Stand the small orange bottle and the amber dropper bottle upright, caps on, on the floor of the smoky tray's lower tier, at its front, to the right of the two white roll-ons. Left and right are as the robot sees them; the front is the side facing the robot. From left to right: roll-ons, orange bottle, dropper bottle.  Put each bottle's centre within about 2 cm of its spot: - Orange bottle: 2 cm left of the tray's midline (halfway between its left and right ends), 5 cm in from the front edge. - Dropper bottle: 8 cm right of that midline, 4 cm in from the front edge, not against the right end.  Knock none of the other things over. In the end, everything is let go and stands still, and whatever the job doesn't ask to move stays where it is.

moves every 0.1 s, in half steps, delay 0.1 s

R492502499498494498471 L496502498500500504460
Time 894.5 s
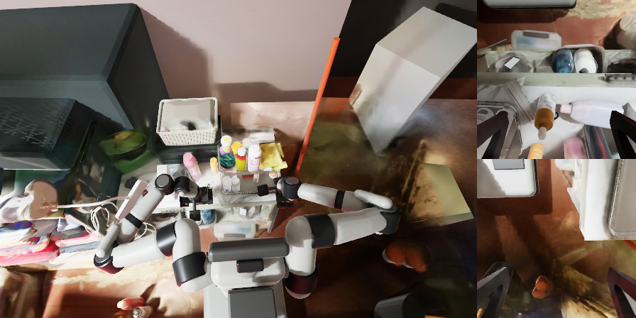C559 R546772362502600501494500600089e603685313 L455772356504600500400504491089e399717290

R482502501498486496471 L494504498501502508460
R470502500500480494483 L492504495502502506473
R465498505502478494500 L492504495502502504494e492456505
R465498505502478494500e474486530 L492504495e490446505
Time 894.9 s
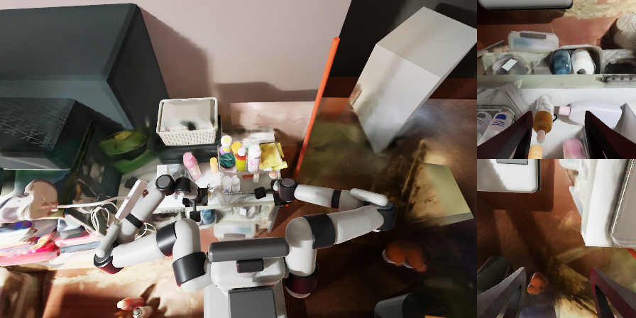C559 R543774362505600500486501599059e601686315 L455773355502600500400502493046e399716290

R477498506502486496500e478480520 L490498501
R475492510506484496500 L491496507504500502500
R471494514508480495500 L494502502
R466500503504476494500 L494504498502502500500e496468502
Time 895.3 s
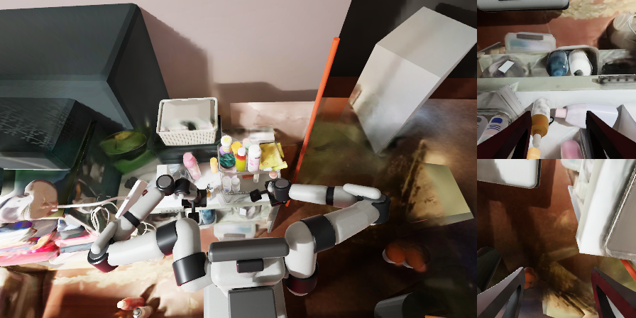C559 R538775362510600502473500596060e597685320 L453774354500600500400500493048e398709291

R470500502502480494500 L494504498e496464502
R471498506502482494500 L490500499502502502500
R470500504502480494500 L488500503
R466500503504476494500e470486526 L490504499502502500500
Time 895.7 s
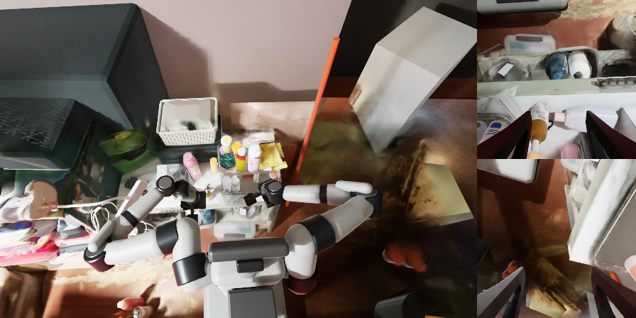C559 R533776362513599504462501593060e593685324 L452775352500600500400500495048e397705290

R470500504504480494500e470484524 L490504497
R467496508506480496500 L492504495502504500500
R465498509506478496500 L490506495504506500500
R468500504506476494500 L488506495e498474496
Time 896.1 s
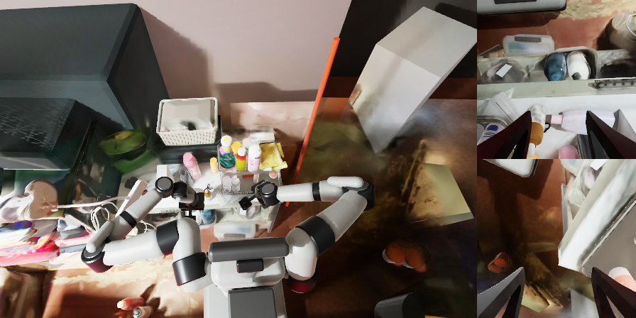C559 R527777362516598508448501586060e588683329 L450776352500600502400500497048e397702289

R472500504504480494500 L490506493e498474498
R470500504504480494500 L490506493502504500500
R469500506506480494500 L488506495
R468502500504478494500 L489508491502504500500
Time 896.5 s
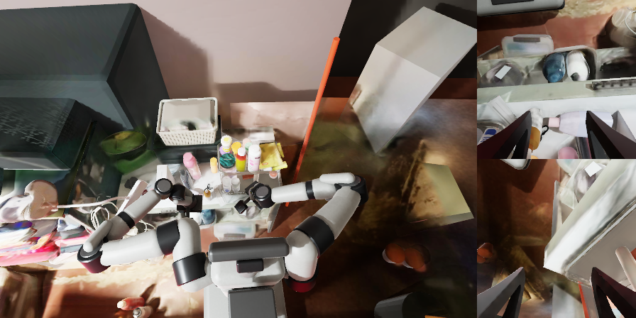C559 R522777362517598513439501579060e584683332 L449778350501600502400501499048e397699289

R472500502504480494500 L488506495
R472500504506480494500 L490506495502504500500
R470500504506478494500 L488508493504506500500
R468500502504476494500 L487508491504506500500
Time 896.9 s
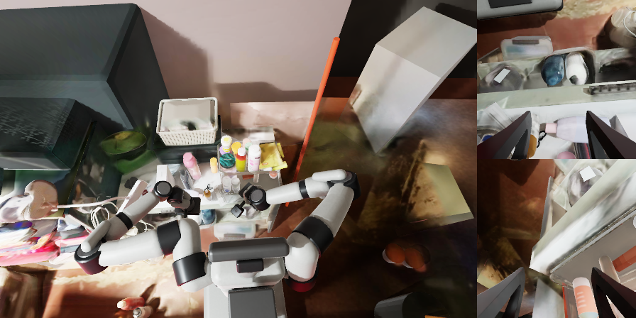C559 R516779362519596519427501569060e578683336 L446780348501600503400501503048e396695288

R472500502504480496500 L489508491
R472500502506480496500 L488506497502502500500
R472502502506480494500 L490508497504504500500
R468502504508478495500 L488508495504506500500
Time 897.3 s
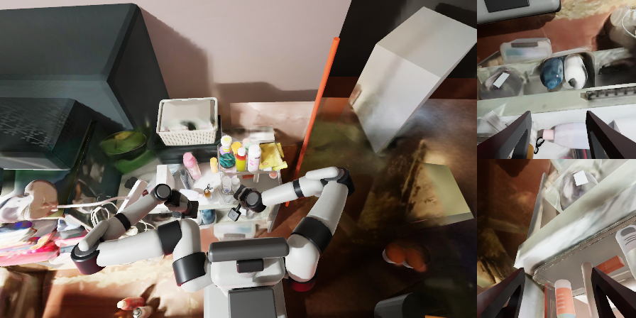C559 R510780362518595524419501558060e574683338 L444782346501600504400501505048e397691287

R470500504506480496500 L490506495
R472500502506480496500 L488506495502502500500
R472500504508478497500 L490506495504504500500
R468502502508476497500 L490508493
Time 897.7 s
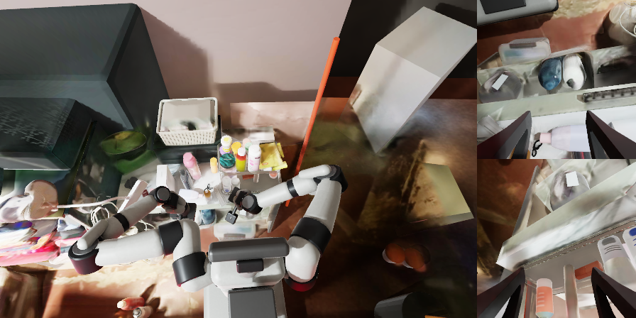C559 R506780362517594530413500549060e570683340 L442783345501600505400500508048e397688287

R470500504506480496500 L495508492502504500500
R467500506508480499500 L494508494
R467500506508478499500 L494506494e505500492
R466502501508476499500 L492508493502502500500e505500490
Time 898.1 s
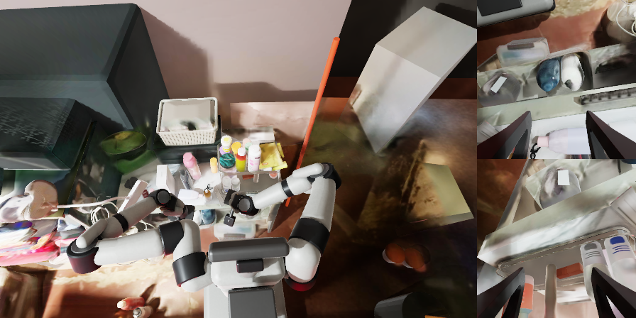C559 R500781363515592535407501537060e565683342 L440785342500600505400500510048e397685286

R468500504508480499500 L495498512506504498500
R468500504508480501500 L492492521508504501500
R466500503508478501500 L494502504502504500500
R466502503508476499500 L492506497
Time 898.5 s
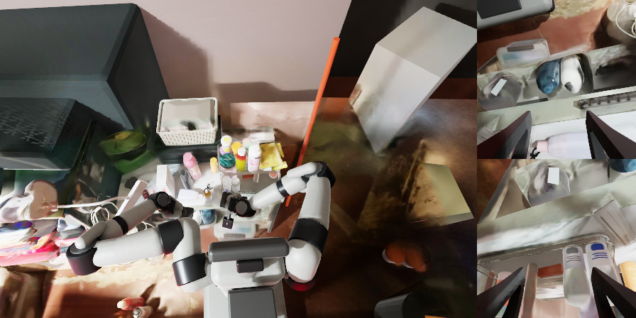C559 R494782363510590541403501522060e560683343 L439786342501600506401500512048e398685285

R468500504508478499500 L492506495
R466500503508480501500 L490504497502502500500
R465502505508478501500 L492504497
R464502503508476501500 L492506497
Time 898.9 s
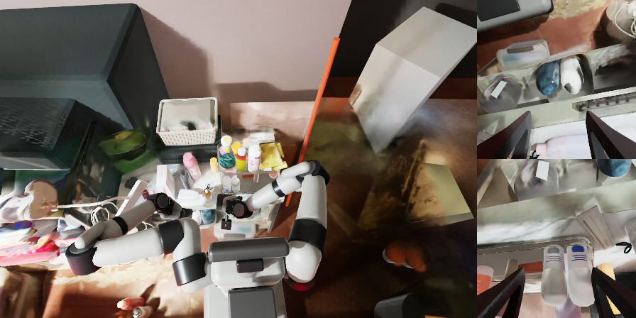C559 R489783363506589546401501511060e557684344 L437786341501600506401500514048e398684285

R468502502508480501500 L498506498502502498500
R468502504508480503500 L498504498
R467502506508478503500 L498502498
R470502504508480501500 L500502498
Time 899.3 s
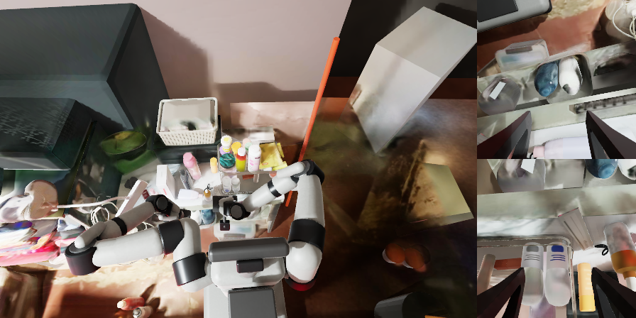C559 R483785364498586550400500496060e552684345 L435787340501600507401500515048e398683285

R470502504506482500500 L502504498
R474500502504484500500 L502502498e507504492
R478500504506486502500 Le507504492
R478500504506486502500 L503494516
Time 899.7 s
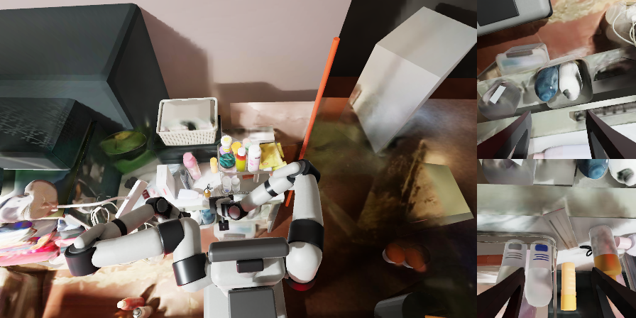C559 R478785364493585553401500486060e550685345 L436790336502600504401501514048e398682284

R480502502504488502500 L500488526508504501500
R480500502504488502500 L501496510
R482502501504488500500 L502498504
R484502501504490500500 L502498504
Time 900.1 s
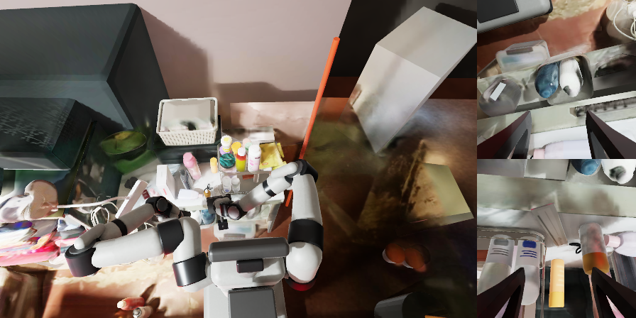C559 R476786365489583554402500481060e548685345 L436788339502600507401500515048e399683284

R484500501502490502500 L500498504
R486500501502490502500
R490500501502492500500
R488500501502494500500
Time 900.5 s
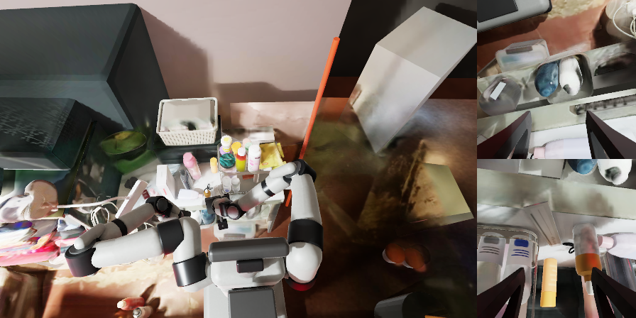C559 R474786366487583555403500476060e547685346 L436788340501600508401500516048e399683284

R486502501502492502500
R486502501504492502500
R488502499502492500500 Le510494501
R486504499502492500500e502512502 Le510492501
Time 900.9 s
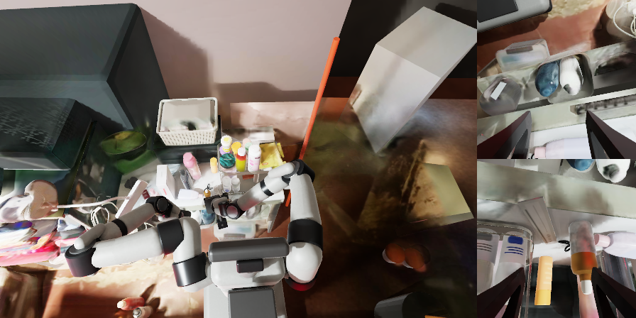C559 R472787366485582556404501472060e546686346 L436789338502600507401501515048e399683284

R484502503502492502500e504512502 L499494510
R486502501502494502500 L496488524506502502500
R490500505502494502500 L497498510
R492500501 L496504498
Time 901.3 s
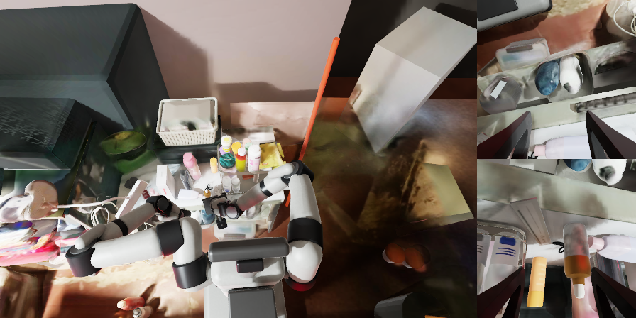C559 R470788367482581556405501469060e546687346 L436787340502600508401500516048e399682284

R492500497 L498502498
R494498498 L496500504
R494498498 L496500504
R494498498
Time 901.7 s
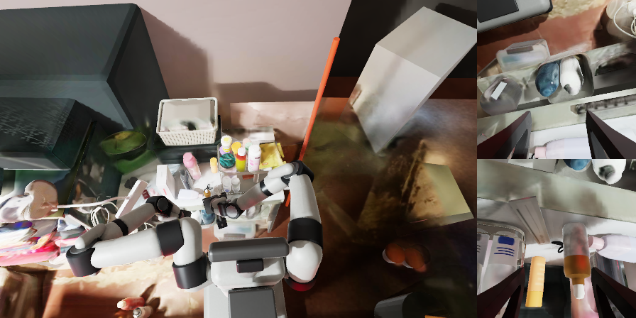C559 R470788367482581556405501468060e546687346 L436788340501600507401500516048e400682284

R494498498
R496498498
hold
hold
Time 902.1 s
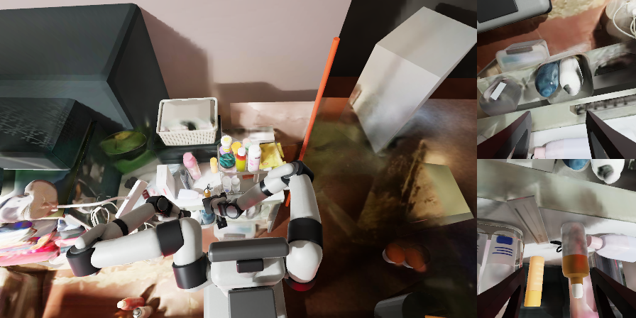C559 R470788367481581556406500467060e546687346 L436788340501600507401500516048e400682284

R490502501502496500500
R480504504504490500500
R467514516504486502500
R464518523504486502500
R477516516504492500500
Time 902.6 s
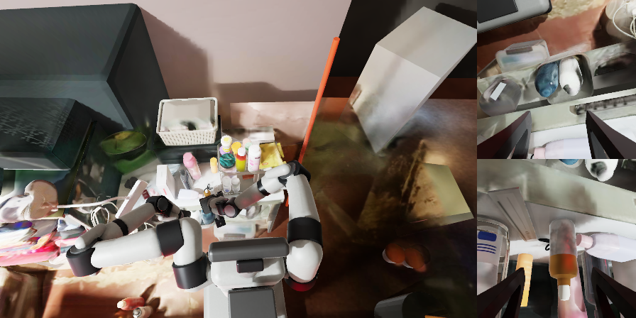C559 R465789369476579556408501460060e543689346 L436788340501600507401500516048e400682284

R483512515
R485514517
R488514523
R489510517500498502500
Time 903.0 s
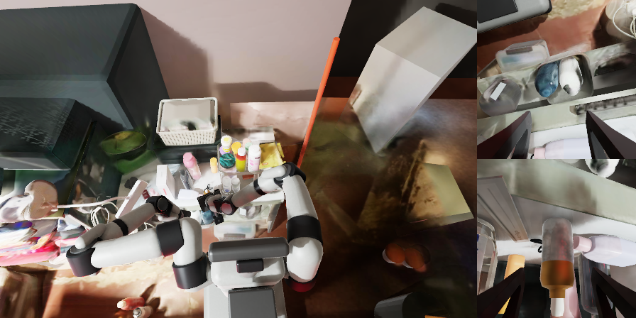C559 R462792374475578557409502458060e540692347 L436788340501600507401500516048e400682284

R491506507
R495506508
R495504510
R493504510
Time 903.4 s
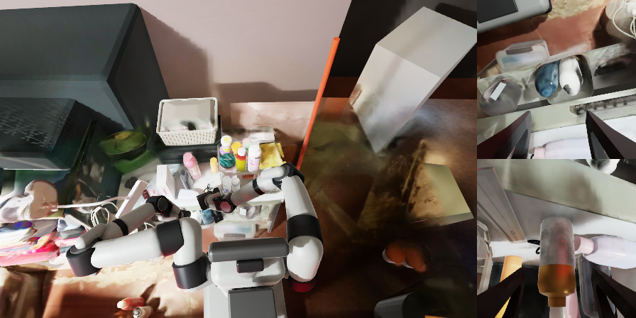C559 R461794375474578556410501457060e540693347 L436788340501600507401500516048e400682284

R493504510
R493506510
R493506510
R494502506500502500495
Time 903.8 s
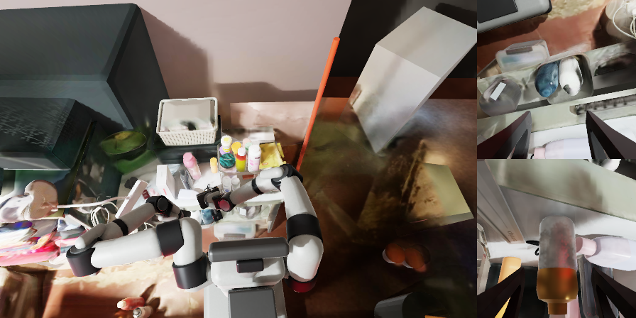C559 R460795377474578556410501457060e539694347 L436788340501600507401500516048e400682284

R496500500500502500495
R498500500500502500490
R502500502500502500490
R502500502500502500490
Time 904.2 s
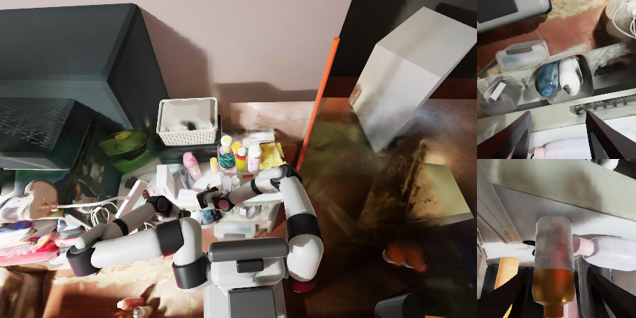C559 R459795377473578556410501456046e538695347 L436788340501600507401500516048e400682284

R502498502500502500490
R502500502500502500490
R502500502500500500490
R502500500500500500490
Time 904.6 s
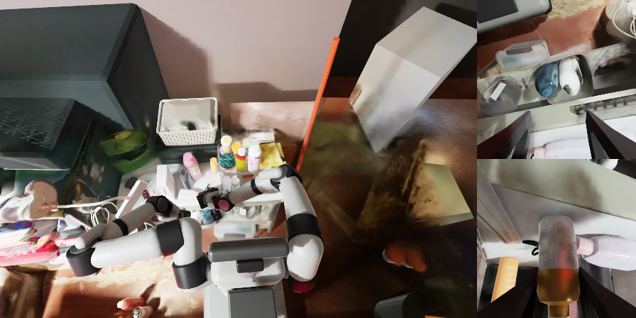C559 R459795377473578556410500457034e538695347 L436788340501600507401500516048e400682284

R500500500500500500495
R500500500500500500495
R500500500500500500495
R502500500500500500505
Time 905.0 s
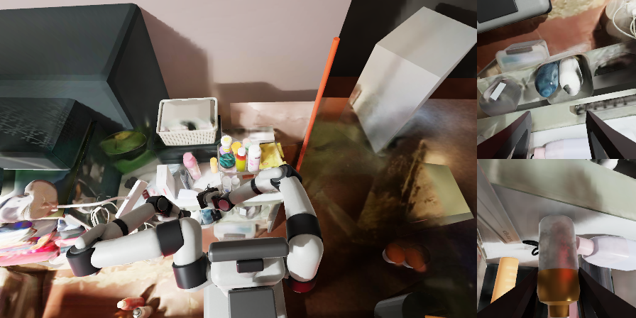C559 R459795377473578556410500457034e538695347 L436788340501600507401500516048e400682284

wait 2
R500496498
R502492496498502500500
R504486494
R506478496
R510472495
R515468489
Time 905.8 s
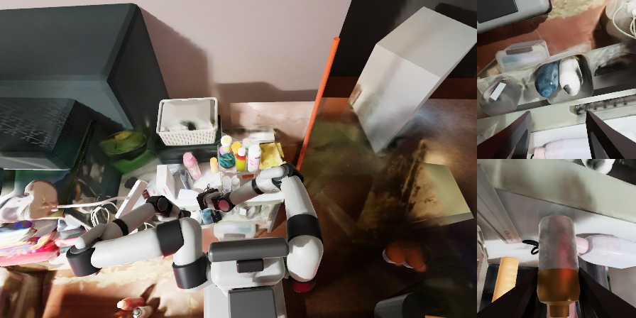C559 R460793374473579555410500457034e540693347 L436788340501600507401500516048e400682284

R533464488502504500500
R551464494502506498500
R570472503502508498500
R581482510502510498500
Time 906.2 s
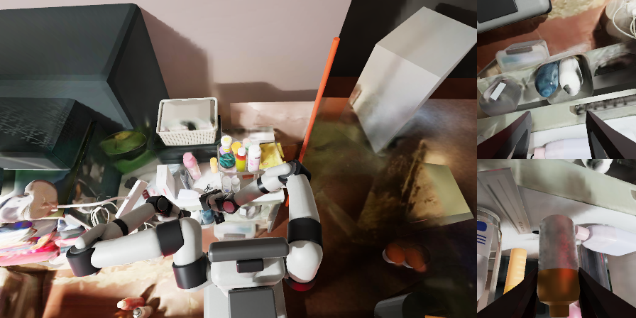C559 R467786371474579555409499459034e546686346 L436788340501600507401500516048e400682284

R575486510502508498500
R571484513502508500500
R569484513502506502500
R575488516502508500500
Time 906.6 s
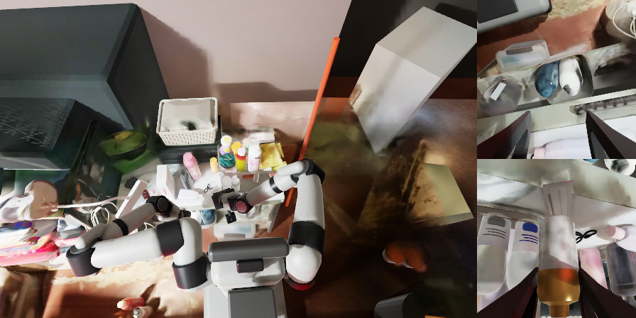C559 R480784372479580557407500464034e554681344 L436788340501600507401500516048e400682284

R577490516502508500500e560486481
R571490515502506502500e562490479
R567494515500506502500
R565498513500506502500
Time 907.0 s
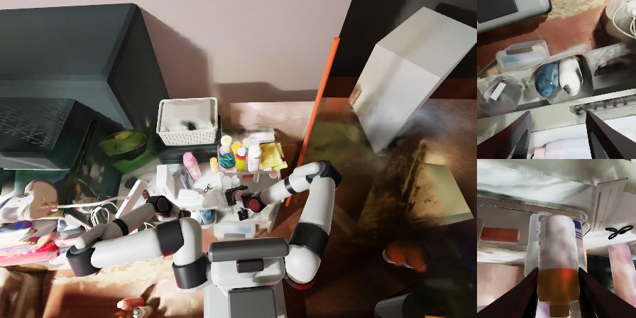C559 R495782376482579559405501470034e564677340 L436788340501600507401500516048e400682284

R569498511500506500500
R571494519502508500500
R564492523502506500500e552498472
R555496518500504502500e552504474
